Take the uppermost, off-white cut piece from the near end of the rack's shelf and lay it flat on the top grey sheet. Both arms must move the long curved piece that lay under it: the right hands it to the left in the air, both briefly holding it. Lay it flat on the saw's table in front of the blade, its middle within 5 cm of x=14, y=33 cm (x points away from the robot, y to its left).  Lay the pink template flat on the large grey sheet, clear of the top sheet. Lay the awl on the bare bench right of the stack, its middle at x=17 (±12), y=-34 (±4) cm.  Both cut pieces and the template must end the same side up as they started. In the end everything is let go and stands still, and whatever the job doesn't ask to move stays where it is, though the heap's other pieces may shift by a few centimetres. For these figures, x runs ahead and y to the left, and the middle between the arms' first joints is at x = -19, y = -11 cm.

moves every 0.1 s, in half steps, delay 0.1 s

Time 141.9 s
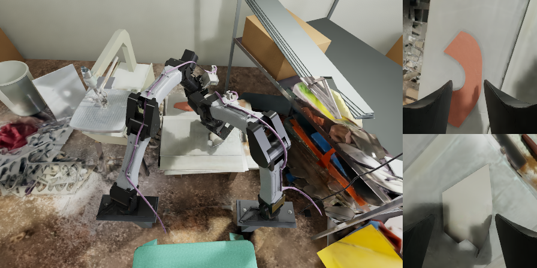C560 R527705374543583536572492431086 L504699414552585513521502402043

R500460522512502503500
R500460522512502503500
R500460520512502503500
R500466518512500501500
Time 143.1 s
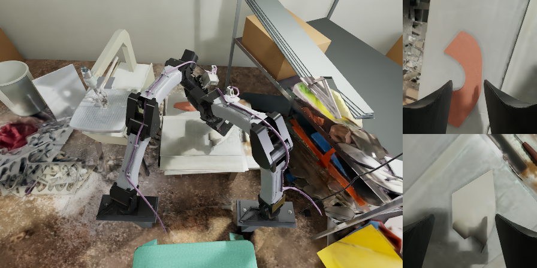C560 R526700376541582540573497431086 L504699414552585513521502402043

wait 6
R513496491500502498500 L500500498498496498500
R527488485500506498500 L498498496497492494500
R547474473500510498500 L497492494494486487500
R564470463500512496500 L493478495494480481500
R564472463500512496500 L491470495494476479500
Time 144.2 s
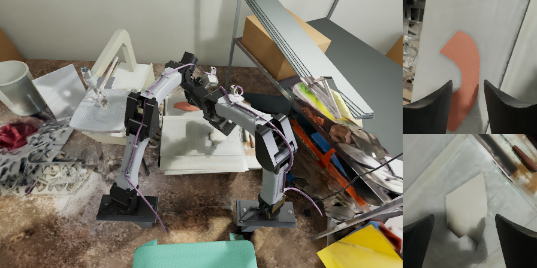C560 R531696374542582539571497430086 L504701413554583513525499403043

R564474461501514494500 L489470495491474477500
R568476458499514494500 L491474491489474475500
R572474458499516494500 L493478489487474475500
R551484472500512496500 L495484491490480483500
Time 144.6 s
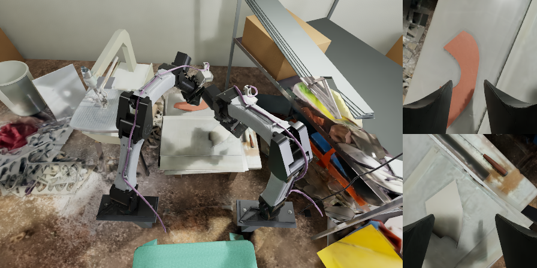C560 R541689368546581537566496425086 L502698413561577519536494407043

R549484472500512496476 L495482492490480483526
R556486464497512494476 L495480492492478479526
R570478456497514494487 L489478493489474477514
R549484470500510496500 L489480493490480483500
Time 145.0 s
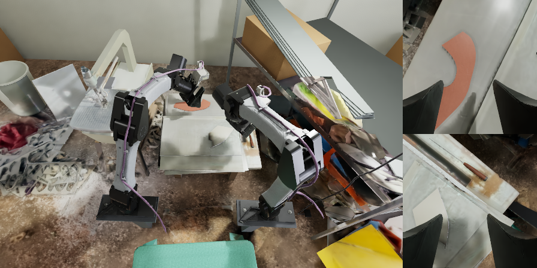C560 R550684363549580534561496421063 L502696411566572523545487412069

R549482470499510494500 L491480495490480481500
R557484466495510492500 L493482495490478479500
R568478458495512492500 L491482491487474477500
R549484470497508494500 L491484493490480483500
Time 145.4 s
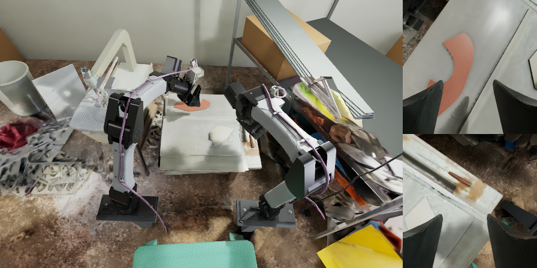C560 R559678359552579531556496417062 L500695410570566528552479417069

R549484470497508494500 L491482493488480483500
R555484466493508493500 L491482495490478481500
R566476460493510493500 L489482495489476477500
R547484473495506494500 L491486495490480483500
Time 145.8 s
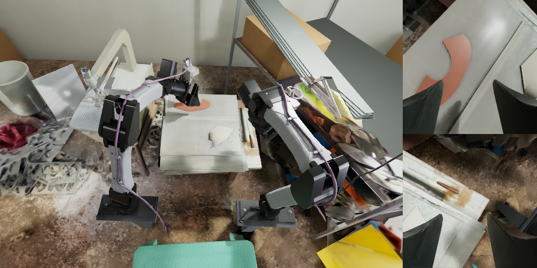C560 R568672353555579528550496414062 L499693409573560533558471424069

R546482475495506494500 L491486493488480483500
R551478472493508495500 L491486495490478481500
R563468467495510494500 L487484495487474477500
R544470481500506496500 L488486497488480483500
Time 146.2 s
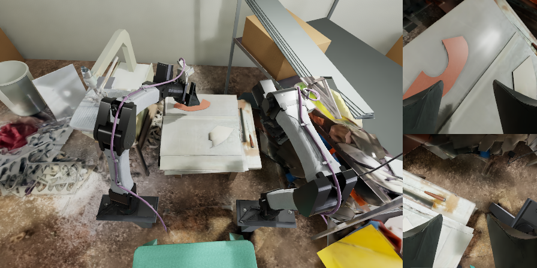C560 R578669348558578523544494411062 L499691408575554538562462431069

R544466483500504496500 L489486495488480483500
R552464480498506496500 L490486497490478481500
R562458475498508496500 L487484495490474479500
R542466483 L488488499490478485500
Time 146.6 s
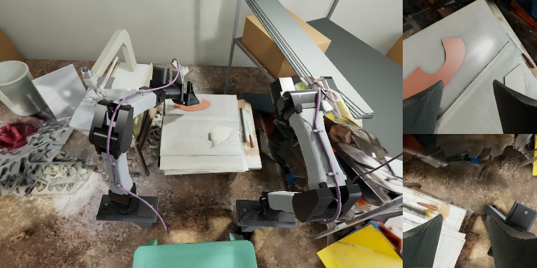C560 R587663343561577519538493408062 L498689407576548544564454439069

R542468483498502498500 L488490499488476483500
R550468480494506499500 L484490504490474483500
R560462475496508498500 L482490502488470481500
R537472486 L485490506490476485500
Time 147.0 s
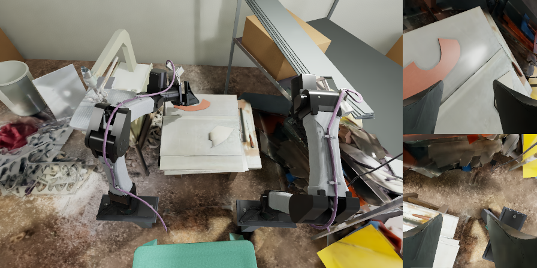C560 R597657339564576515531493405062 L497688405576542549565445447069

R539474488496500502500 L482490504488474485500
R549470491496504502500 L480490504490472481500
R557468490496506502500 L480488504490468479500
R562470495496504502500 L478488504485466477500
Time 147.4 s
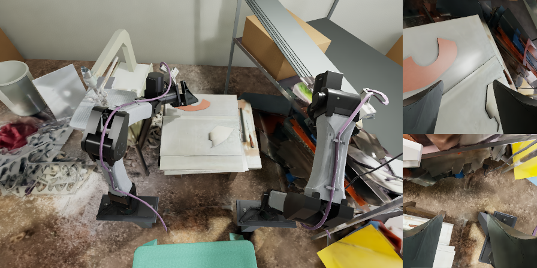C560 R606651334566575510524492403062 L496686404575537555564437456069

R566474499496504504500 L478488504485464475500
R559478502496502504500 L481490506486466479500
R561482505496502504500 L479490506485464477500
R568482511497506506500 L481488506487464475500
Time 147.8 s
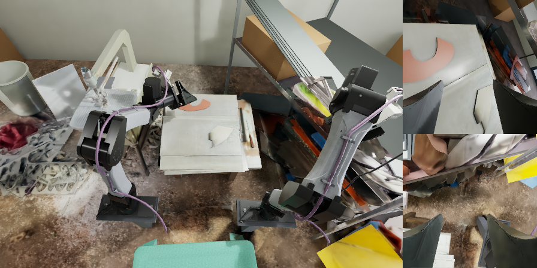C560 R617645330567574505515492402062 L494684403571532563561427469069

R564486513499506506500 L481490506487466477500
R568490517499506506500 L481490506485466477500
R574492516501508506500 L482488504487464475500
R570494518503510506500 L484488504489466477500
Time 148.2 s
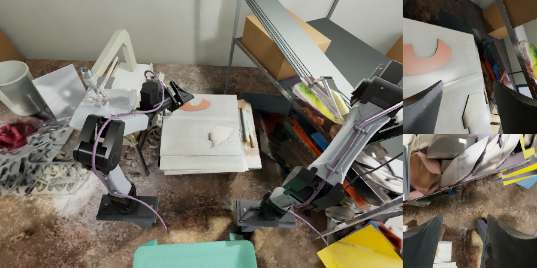C560 R628640329567574498507491401062 L491682402564527572555418482069

R573504520503512508500 L486488504487466477500
R577506520505516508500 L486488504487464475500
R570510518505516508500 L486488504489468477500
R572522514509520509500 L484488504489466475500
